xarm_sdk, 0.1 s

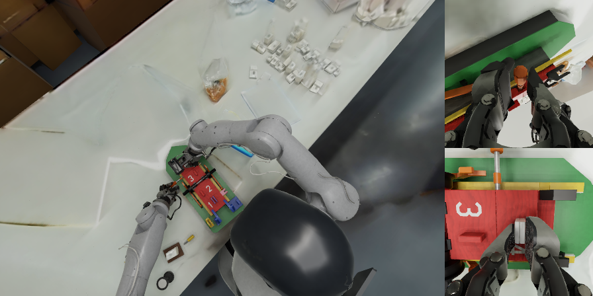R 505 -31 97, 6 50 -87, 99 -13 0, 11. L 490 84 77, 36 -55 -75, 86 -11 49, 13. Camera 209 44 1186, 20 -22 -95, -74 -68 0
right.set_servo_cartesian([505.3, -30.8, 97.3, -179.9, -30.0, 82.4])
right.set_gripper_position(78)
left.set_servo_cartesian([490.5, 83.7, 77.3, 146.8, 25.9, 66.5])
left.set_gripper_position(95)

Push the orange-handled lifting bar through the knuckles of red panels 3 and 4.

right.set_servo_cartesian([505.2, -30.8, 97.3, -179.9, -30.0, 82.4])
right.set_gripper_position(0)
left.set_servo_cartesian([488.8, 75.9, 78.3, 146.7, 26.2, 66.4])
left.set_gripper_position(0)
